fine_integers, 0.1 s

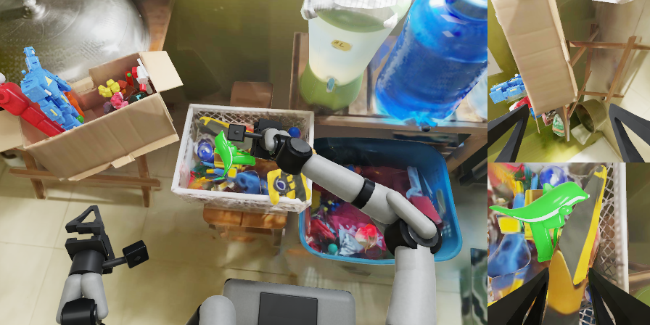R 523 127 530, 32 41 -85, 94 -8 32, 44. L 226 439 685, 85 25 -47, -49 2 -87, 89. Camera 79 67 1388, 40 9 -91, 9 -99 -6
52291,12703,53011,-21005,-20898,-8314,4432,22566,43883,68503,-16033,14033,-6832,8915

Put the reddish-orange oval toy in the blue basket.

54680,10323,53925,-21273,-19837,-7853,4602,22586,43866,68488,-16019,14033,-6850,8904
